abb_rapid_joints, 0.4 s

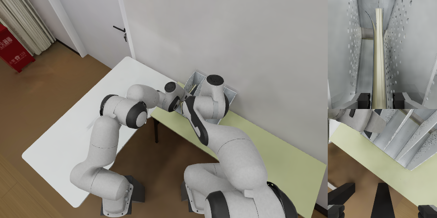R joints -1 -38 0 -158 1 120 45, 331 -253 382, -1 2 -100, -1 -100 -2, 78. L joints -21 47 -18 -103 4 174 49, 567 -201 149, 25 -40 -88, -63 -76 17, 24. Camera -109 -48 1244, 48 0 -88, -3 -100 -2
T_ROB_R: MoveAbsJ [-0.6,-37.9,-0.1,-158.0,0.8,119.6,44.8], vmax, fine, tool0;
T_ROB_R: g_MoveTo 77.6;
T_ROB_L: MoveAbsJ [-20.8,47.2,-18.0,-103.1,3.6,174.2,48.9], vmax, fine, tool0;
T_ROB_L: g_MoveTo 24.5;

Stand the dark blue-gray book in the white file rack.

T_ROB_R: g_MoveTo 78.0;
T_ROB_L: MoveAbsJ [-17.0,35.6,-21.5,-112.4,2.0,171.7,48.7], vmax, fine, tool0;
T_ROB_L: g_MoveTo 25.6;
